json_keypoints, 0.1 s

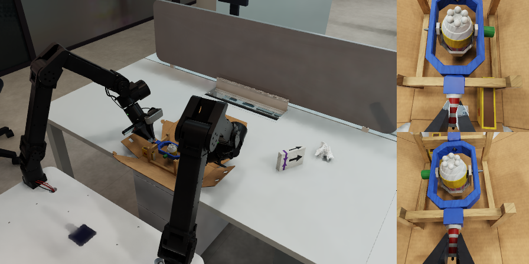R 350 -92 56, 2 81 -59, 100 -3 0, 9. L 350 90 58, 1 -65 -76, -100 0 -1, 9. Camera -411 -663 833, 67 48 -57, 58 -81 0
{"right": {"points": [347.0, -189.0, 126.9, 334.8, -91.8, 56.1, 364.2, -92.6, 56.0]}, "left": {"points": [349.4, 168.2, 149.3, 335.7, 90.2, 58.0, 364.9, 90.3, 58.2]}}

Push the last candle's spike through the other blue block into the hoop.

{"right": {"points": [342.8, -186.6, 133.5, 336.3, -89.0, 63.3, 356.4, -89.7, 63.3]}, "left": {"points": [348.6, 164.3, 154.7, 338.4, 86.5, 63.4, 358.4, 86.3, 63.5]}}
